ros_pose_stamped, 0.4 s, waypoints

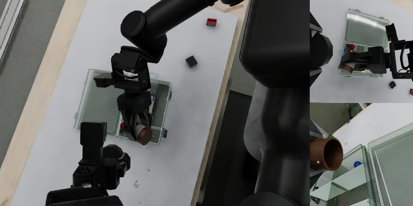R 262 82 85, -34 72 -61, -43 -69 -58, 50. L 298 179 222, 0 -42 -91, -97 -21 10, 59. Camera 176 216 1103, 7 -22 -97, -96 -29 0
right_pose: {position: {x: 0.2623, y: 0.0821, z: 0.0845}, orientation: {x: -0.885, y: 0.139, z: 0.249, w: 0.368}}
right_gripper: {position: 0.0498}
left_pose: {position: {x: 0.2975, y: 0.1790, z: 0.2219}, orientation: {x: 0.767, y: -0.604, z: 0.133, w: 0.169}}
left_gripper: {position: 0.0591}

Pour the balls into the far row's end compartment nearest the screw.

right_pose: {position: {x: 0.2478, y: 0.0876, z: 0.0853}, orientation: {x: -0.922, y: 0.091, z: 0.114, w: 0.358}}
right_gripper: {position: 0.0296}
left_pose: {position: {x: 0.2977, y: 0.1790, z: 0.2219}, orientation: {x: 0.767, y: -0.605, z: 0.133, w: 0.170}}
left_gripper: {position: 0.0397}
